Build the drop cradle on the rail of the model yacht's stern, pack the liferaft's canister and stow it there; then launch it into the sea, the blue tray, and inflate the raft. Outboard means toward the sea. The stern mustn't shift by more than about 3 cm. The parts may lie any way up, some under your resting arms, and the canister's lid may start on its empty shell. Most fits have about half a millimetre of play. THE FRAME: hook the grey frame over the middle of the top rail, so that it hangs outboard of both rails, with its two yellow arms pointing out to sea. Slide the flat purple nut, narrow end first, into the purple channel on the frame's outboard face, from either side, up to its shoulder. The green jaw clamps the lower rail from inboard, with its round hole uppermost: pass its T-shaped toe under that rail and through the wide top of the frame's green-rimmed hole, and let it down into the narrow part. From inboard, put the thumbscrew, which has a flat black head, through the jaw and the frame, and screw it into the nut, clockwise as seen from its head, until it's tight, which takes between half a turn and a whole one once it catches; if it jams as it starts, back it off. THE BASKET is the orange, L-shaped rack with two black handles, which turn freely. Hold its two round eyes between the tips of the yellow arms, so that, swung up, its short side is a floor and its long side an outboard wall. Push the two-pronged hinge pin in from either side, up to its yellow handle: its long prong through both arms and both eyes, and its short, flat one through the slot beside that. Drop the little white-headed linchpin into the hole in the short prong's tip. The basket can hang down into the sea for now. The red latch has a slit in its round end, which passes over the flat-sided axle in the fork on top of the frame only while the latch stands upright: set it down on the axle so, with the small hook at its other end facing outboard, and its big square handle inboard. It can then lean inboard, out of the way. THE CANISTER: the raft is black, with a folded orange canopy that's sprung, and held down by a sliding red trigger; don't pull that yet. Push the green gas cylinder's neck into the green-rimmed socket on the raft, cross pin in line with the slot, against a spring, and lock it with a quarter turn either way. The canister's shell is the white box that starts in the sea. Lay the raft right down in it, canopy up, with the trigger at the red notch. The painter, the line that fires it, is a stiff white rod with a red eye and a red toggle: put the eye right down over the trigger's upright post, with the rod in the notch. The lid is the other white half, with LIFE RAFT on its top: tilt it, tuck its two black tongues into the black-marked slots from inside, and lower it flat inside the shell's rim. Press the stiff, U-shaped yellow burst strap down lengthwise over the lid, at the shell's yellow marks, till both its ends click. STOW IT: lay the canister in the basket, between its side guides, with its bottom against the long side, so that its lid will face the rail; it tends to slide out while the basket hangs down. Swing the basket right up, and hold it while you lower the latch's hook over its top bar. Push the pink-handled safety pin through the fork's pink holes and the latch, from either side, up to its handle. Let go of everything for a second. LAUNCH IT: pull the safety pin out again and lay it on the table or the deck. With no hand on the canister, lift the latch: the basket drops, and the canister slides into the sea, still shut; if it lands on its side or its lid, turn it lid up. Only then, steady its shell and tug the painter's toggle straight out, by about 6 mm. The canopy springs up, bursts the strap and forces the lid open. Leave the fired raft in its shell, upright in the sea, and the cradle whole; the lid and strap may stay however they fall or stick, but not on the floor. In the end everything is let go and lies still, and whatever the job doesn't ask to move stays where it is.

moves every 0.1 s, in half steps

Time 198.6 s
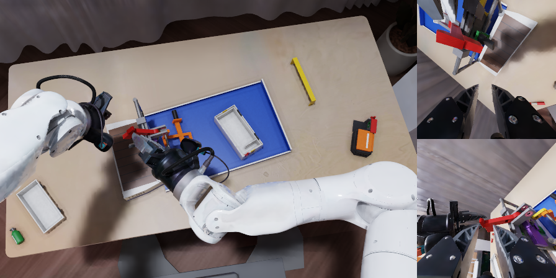C572 R459690312431521569540591513028e582664273 L436698325506593537435532431022e412596237

R512498490e514516486
R509500493e512518486
R505502497
hold
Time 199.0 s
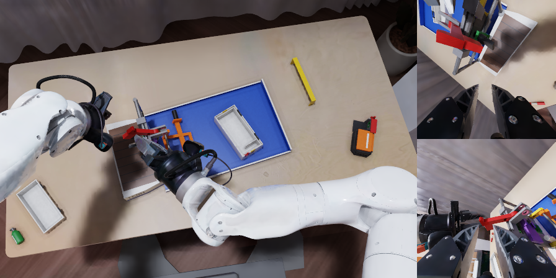C572 R460690311431521569540591513028e584666271 L436698325506593537435532431022e412596237

hold
hold
R522506501495498495500 L488510484501500504500
R546514505491498491500 L474520468503500508500
R565514513492500489500 L466528455505500511500
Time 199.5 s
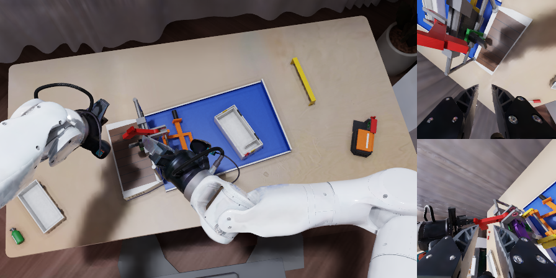C572 R466692311431527567544589509028e590664270 L432701322502592539434531431022e411596235

R569516512490500488500e561488470 L465528450504500513500
R571516514490500486500e561488466 L465530446502500512500
R571520512488500486500 L465530448505500511500
R571518512490500488500 L463530448505500511500
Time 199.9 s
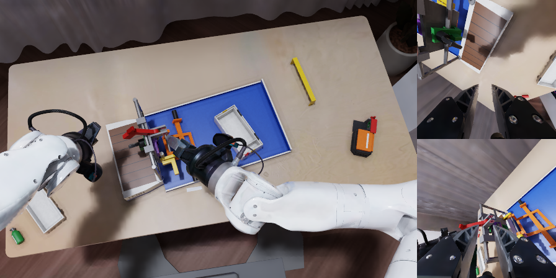C572 R478696312433537564551586504028e600661265 L425706313495591542432527432022e407596230

R573516513490498488500 L463530446504500513500
R573516513490498486500 L465530448504500513500
R572514517490500486500 L465532448504500513500e478514473
R571514514490500488500 L463530448504500513516e480514473
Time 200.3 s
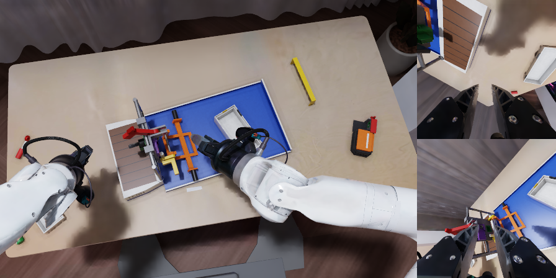C572 R494701314436550558560580497028e610654258 L416713302485587546429523434025e403598224

R571514514490500488500e538482463 L463530446503500510516
R571516514490500486500e533484464 L465530448503500510509
R573520513490500486500 L463532448504498513500
R575520515490500486500 L463532446504500513500
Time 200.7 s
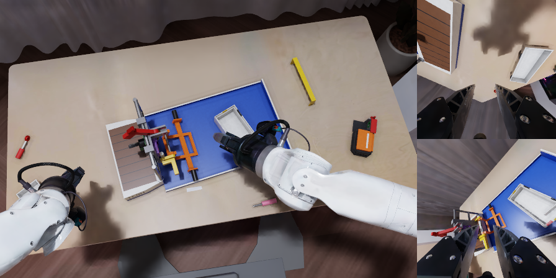C572 R507705316440560553567574492028e617650252 L408718293477584549427519434037e401600221

R574516517490500486500 L464532444502500512500
R574516517490500486538 L463532446502498512500
R574516517490500486538 L465534446505500511500
R574516517490500486525 L464536444503500510500
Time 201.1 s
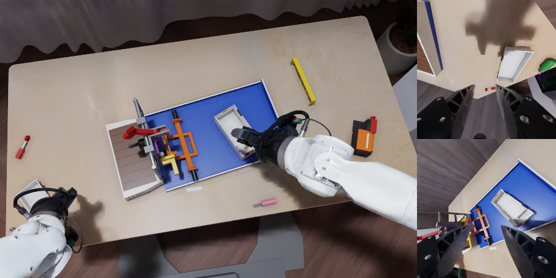C572 R522709317445570546574566488062e621646247 L400724283469579553426514435037e399602221

R574516517490502486507 L462536442502498512500
R574518517490502486500 L464534444502500512500
R572518517490500488500 L464536442502500512500
R572516517490500488500 L461532446502500512500
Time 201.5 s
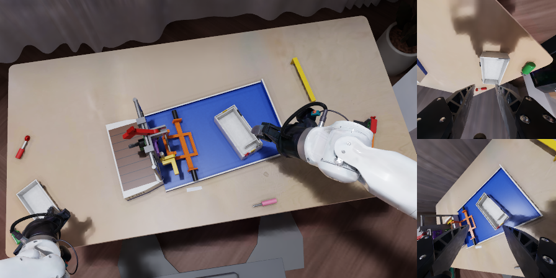C572 R536713319452578539580558483066e623643244 L392730273462574555424510435037e398607222

R575516515490500486500 L459534446502498512500
R573516515490500486500e503504490 L459532446504498513500
R573516515490500486500e503506492 L460534444504500513500
R571520512490500488500 L459534446502500512500e478550471
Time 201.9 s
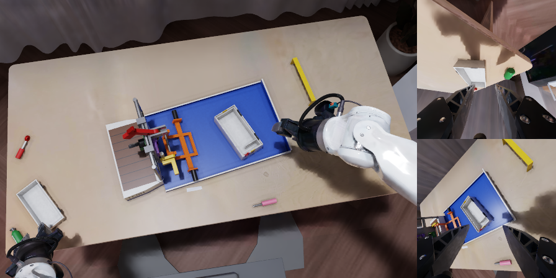C572 R550716322459585532586548481066e624643242 L384736263456568558424505436037e395616221

R573520513490500488500 L459534446502498512500e475552460
R573518513488500486500 L455532445504496513500
R573518515488500486500 L457530449504500515500
R569518514490500488500 L474518468501500508500
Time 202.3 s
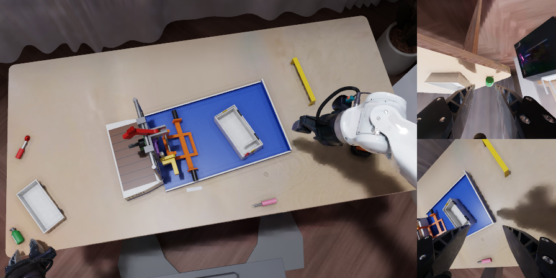C572 R565720324467591525590538478066e624643243 L377742253450563560424500436037e391625212

R569520512490500488500 L490506486
R569518512490500486500 Le495504465
R569518512488500486500 Le492506454
R567518512488500486500 L496498499
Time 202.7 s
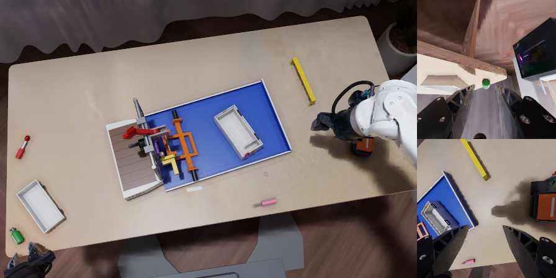C572 R577723325475595517593529477066e623643245 L376743252450563559424500435037e389626206

R567520512490500488500 L497498504
R567520512490498488500
R571520512490498486500 Le496510459
R569518512490500486500 Le496510455
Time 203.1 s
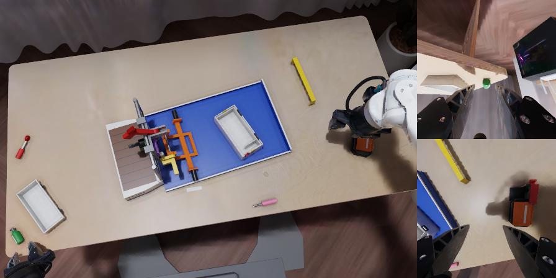C572 R593728327485598509596517476066e620644249 L376743253449563559424500435037e389627203

R569518512488500486500
R563516511490500488500
R551514509491500491500
R551508507494498489500 Le498508473
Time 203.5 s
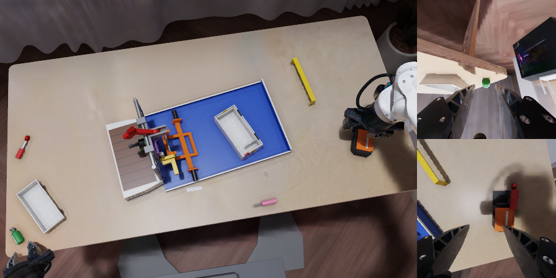C572 R604732328491600501597509476066e616640256 L376743253449562559424500435037e389627201

R533500507497498492500 Le498508471
R525500506497500493500
R521504505497500495500
R525504506497500493500
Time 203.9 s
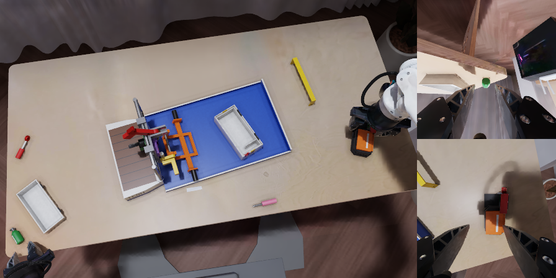C572 R609733329495600499597505476066e613634260 L376742253449562559424500435037e389627199

R521502505497500493500
R518502503
R518502505498498498500
R518502503497500495500e479482521 Le500506484
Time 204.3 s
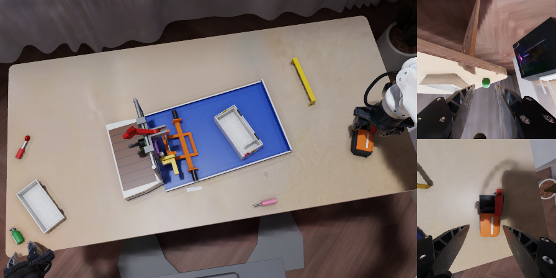C572 R612734329497600497597502477066e610632264 L376743253449562559424500435037e389628198

R520500505497500493500 Le500506484
R512500504
R508498503
hold
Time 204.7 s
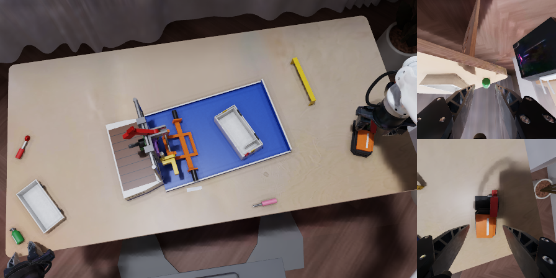C572 R614734330499600496597500477066e607630266 L376743253449562559424500435037e389628197

hold
hold
hold
hold
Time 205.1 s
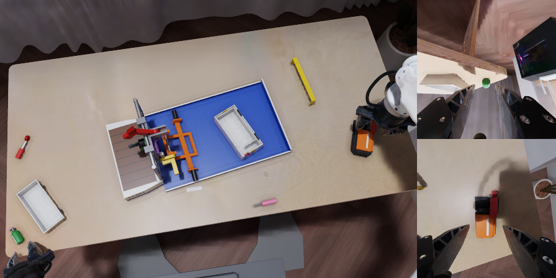C572 R614734330499600496597500477066e607630266 L376743253449562559424500435037e389628196

hold
hold
R500514500 L493508507502500500500
R498524498 L488514512
R501528496500500502500 L488512516504500501500
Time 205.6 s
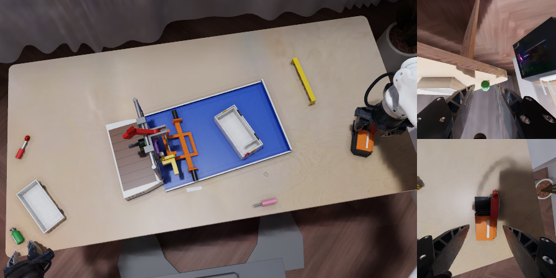C572 R614736330499600496597500477066e607631266 L375744253449562559424500435037e389630194

R500520500 L492508515
R502516500 L492506511
R498516500e488496510 L492506513
R500518498e486496510 L492506513
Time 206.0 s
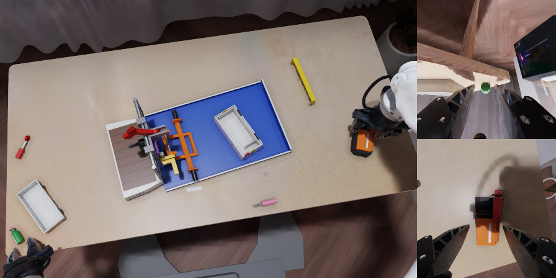C572 R613740330497600496597502476066e605633268 L373747256449562560424500435037e389634191

R504512499 L492506511
R502510500 L495504509
R500510498 L497502510
R500508498500500500460 L499500508502502500463
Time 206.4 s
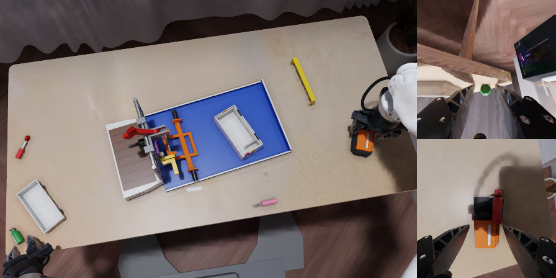C572 R613741330498600496597502477066e604633269 L372748257449562560424500435037e389636190

R502504498500500500460 L499498504502502500463
R502502498500500498460 L500500502502500500477
R502502498500500498460 L500500500500500500482
R502502498500500500460 L500500500500500500482
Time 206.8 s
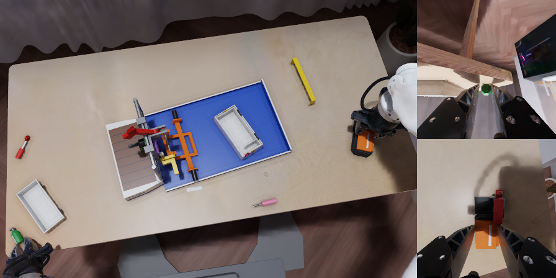C572 R613742330498600496597501477041e604633269 L372747257449561561424501435019e389636189

R502502498500500500460 L500500502500500500482
hold
hold
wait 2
R502486498 L500484500
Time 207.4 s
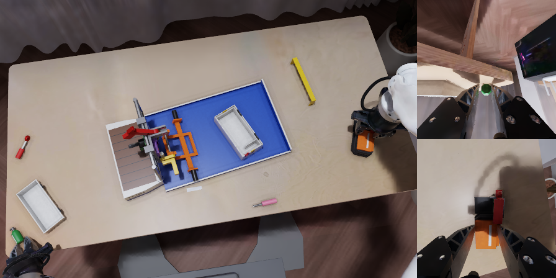C572 R614741330498600496597501477041e604633269 L372747257449561561424501435019e389635190

R502472498 L500470500
R498460502 L504464499
R496460501 L505468495
R498474502 L505482497
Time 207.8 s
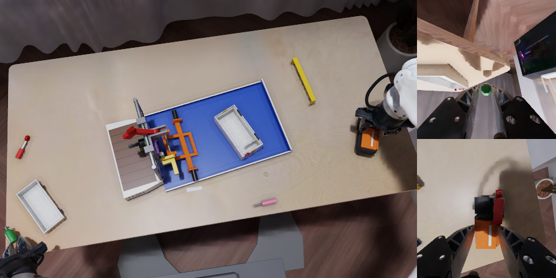C572 R614735330498600496597501476041e606629267 L371740258449561561424501435019e389627197

R498490502 L504494499
hold
hold
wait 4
L519488507495506503490
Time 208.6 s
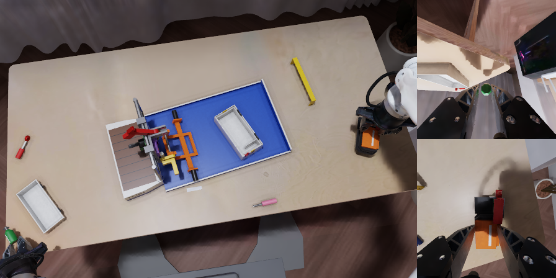C572 R614734330498600496597501477041e606629267 L372740257449561561424501435019e389626198

L537476511491510505490
L554474518485516506490
L562478521483520508490
Re491488507 L565482524481522507490
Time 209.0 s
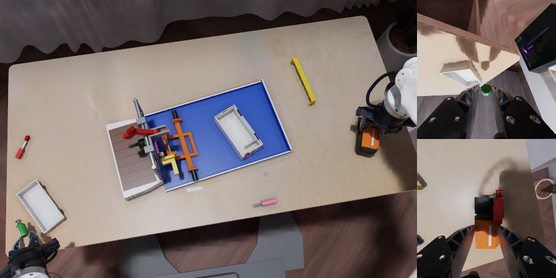C572 R614734330498600496597502476041e606629267 L383734261453565560417489446019e390619204

Re489486508 L568488522478524509490
L568490522480524509490
L570494520479524507490
L570496516479526507490e513482550
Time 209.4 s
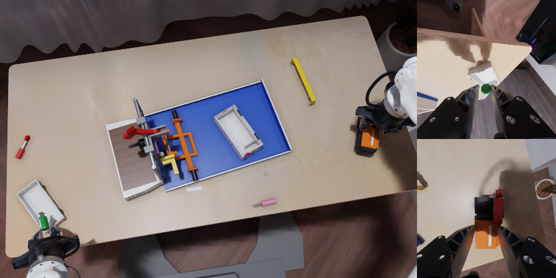C572 R614734330498600496597501477041e605627268 L396732266459571557410477464019e392616211

L570496516479526507490e517482561
Re486486510 L574500509475528508490
Re484484512 L574500509475528508490
R504498501 L570500504475528508490
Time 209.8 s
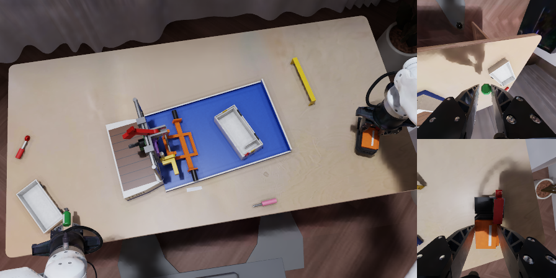C572 R614734330498600496597501477041e603626269 L410732268465578551407466487019e396613222

L568500504475528508490
L566500502476528511490
L564498501476528511490
L563498499476528513490e543486565
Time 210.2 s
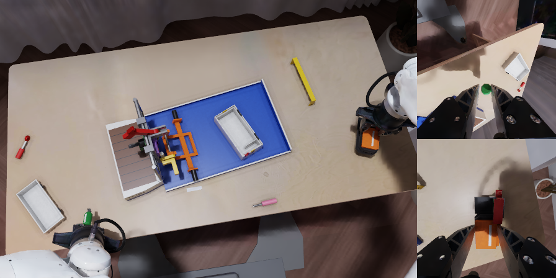C572 R614735330498600496597501477041e603626269 L423732267467584543410459512019e402611233

Re484488510 L560494503478528513490e547486565
R477496495501494504490e489476505 L560494503478530513490
R460490484501486506490 L556492504478530513490
R438490479500482512490 L557492508480530515490
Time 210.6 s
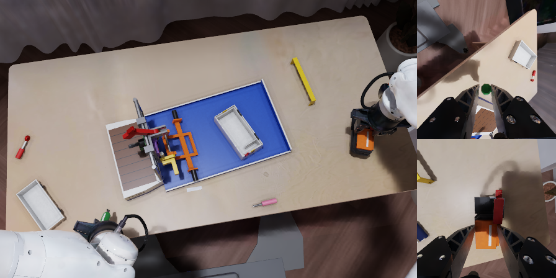C572 R608733328495600497598504483041e603622269 L434730268466588535419454538019e412608245

R435490474500482512490 L559490513482530516490
R429490474502482514490 L560488519486532514490
R429488476502482514490 L559486525488534514490
R429490476500482514490e497474493 L560484529490534513490
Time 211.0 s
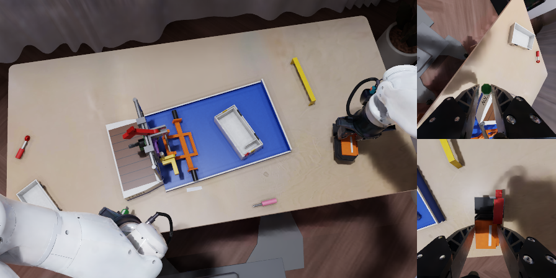C572 R596732324488599497599511495041e605618266 L444728270465588533434452558019e423606254

R429490476500482514490e494474497 L562482533492532511490
R433490472500482512490 L562480535497530510490
R433490472500482512490 L561478541499530508490
R431490472500482514490 L561478539501528506490
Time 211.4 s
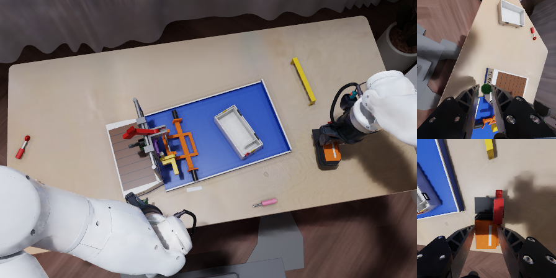C572 R581729319479598495597521510041e605614265 L458724277466586537455450574019e435603259

R429488474500482514490 L561478541505528505490
R429488474500482514490e490482503 L559478539508528503490e523498507
R429488474500482514490e485480504 L559476539510526501490e518498505
R433490472500482512490 L561476537510524499490
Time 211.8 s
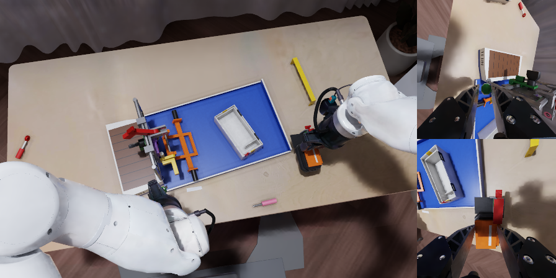C572 R568727315472596493593529521041e603611265 L468720284472584546469446578019e440602260

R434492470500482512490 L559476537512524498490
R429490472500482514490 L559474537514522498490
R429488472500482514490 L560474533514522498490
R431490472500482512490 L562472533517522496490
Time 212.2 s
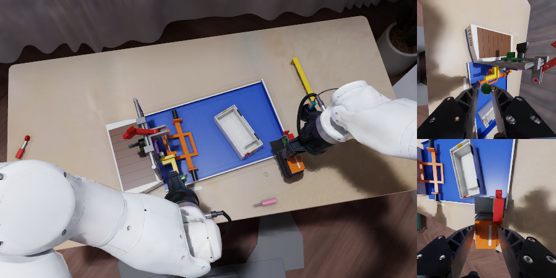C572 R553724310465593490586537535041e602610266 L482715291483579559483439577019e446601261

R432490470498482512490 L560472533517520496490
R430490470498480514490 L562474531517518496490
R432492470500480514490 L564474532517518496490
R432492470498482512490 L567484528515518496490e523518511
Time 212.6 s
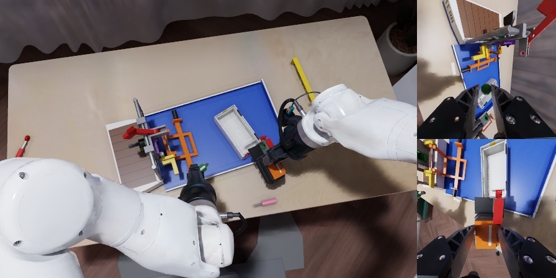C572 R539722305458590486577543547041e599610268 L495710297493572569491430571019e451601262

R432492468498482512490e473496516 L565494526515516496490e524528516
R436492470498482512490 L538502514508508497490
R447494472499484510490 L513500506
R459496478499488508490 L504498503
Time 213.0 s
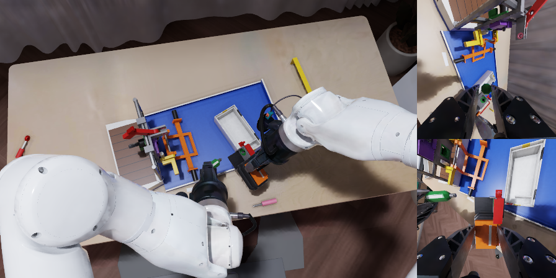C572 R528720301454587482568548556041e595610270 L501709299498569573494427568019e454604264

R476500484497494506490
R480500485497496504490
R480500487497494504490
R478498485497494506490
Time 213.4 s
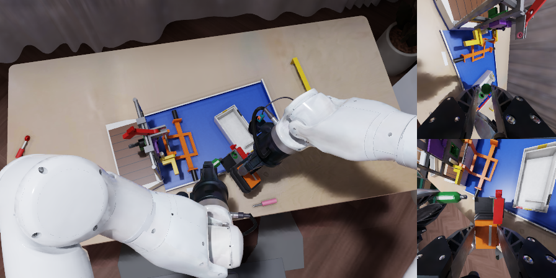C572 R523720299453586479564550559041e594610271 L501709299498568573494427568019e454604264

R484500488497496504490
R485500490497496504490
R486500488
R485500490497496504490
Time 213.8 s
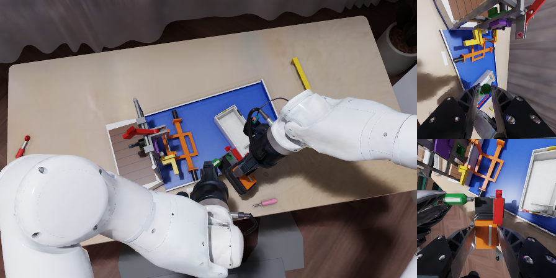C572 R520719298452585478561551560041e593610272 L501709299498568573494427568019e454604264

R485500490
R491500491
R499502494
R501502494
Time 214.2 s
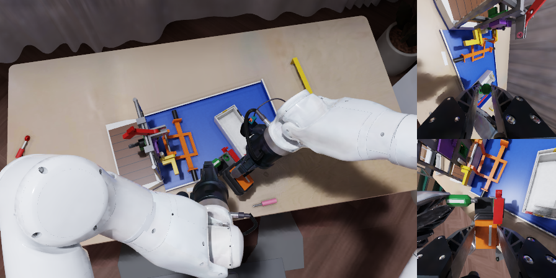C572 R519719298451584478560551561041e592610273 L501709299498568573494427568019e454604264

R501502494
R501502494
R501502494
R501502496
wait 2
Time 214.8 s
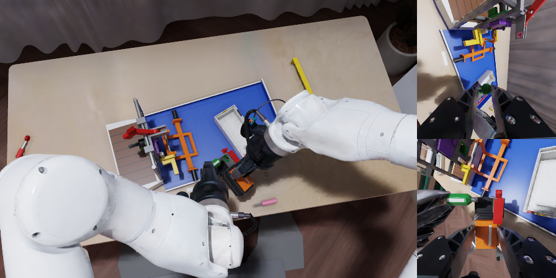C572 R519719297451584477560552561041e592610273 L501709299498568573494427568019e454604264

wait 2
L504512503
L506524503500500498490
L504520501
L502516500
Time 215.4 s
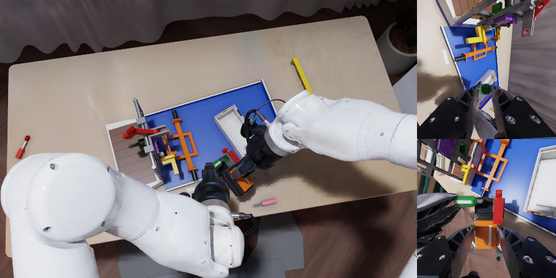C572 R519719297451584477560552560041e592610273 L502713299499568573493427568019e455607265

L504514503500500498490
L504516503
L502514502
L504512503
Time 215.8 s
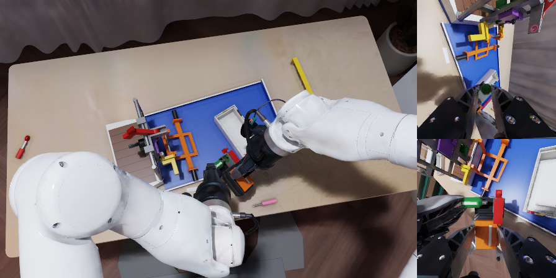C572 R519719297451584477560552560041e592610273 L503715300499568573493427568019e456609266

L505512505
L507512505
L505508505
L502502502
